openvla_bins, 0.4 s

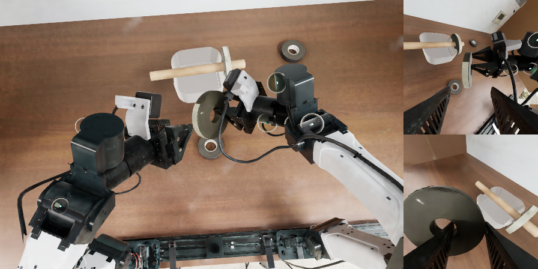R 50 -75 660, -78 -21 60, 46 -83 31, 45. L -50 -15 553, 60 -43 67, 79 17 -59, 60. Camera 791, -1 -31 -95

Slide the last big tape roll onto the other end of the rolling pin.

127 130 132 128 130 128 0 128 128 128 128 128 128 165
